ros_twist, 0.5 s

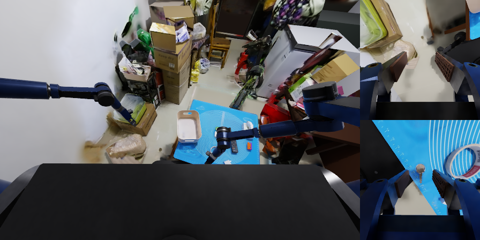R 228 -222 69, 0 0 -100, 68 -73 0, 46. L 448 338 244, 3 -9 -100, -61 -79 5, 54. Base. Camera 22 1 947, 54 0 -84, 0 -100 1

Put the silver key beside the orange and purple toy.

right_twist: {linear: {x: 0.000, y: 0.001, z: -0.015}, angular: {x: 0.00, y: 0.00, z: 0.00}}
right_gripper: {position: 0.047}
left_twist: {linear: {x: 0.000, y: 0.000, z: 0.000}, angular: {x: 0.00, y: 0.00, z: 0.00}}
left_gripper: {position: 0.056}
cmd_vel: {linear: {x: 0.000, y: 0.000}, angular: {z: 0.000}}
